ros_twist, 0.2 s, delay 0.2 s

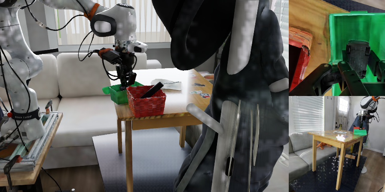R 479 -120 52, -2 2 -100, -48 88 3, 34. Camera 484 -1229 472, 6 92 -38, 100 -7 0

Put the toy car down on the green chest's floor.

twist: {linear: {x: 0.000, y: 0.003, z: -0.003}, angular: {x: 0.00, y: 0.00, z: 0.00}}
gripper: {position: 0.005}
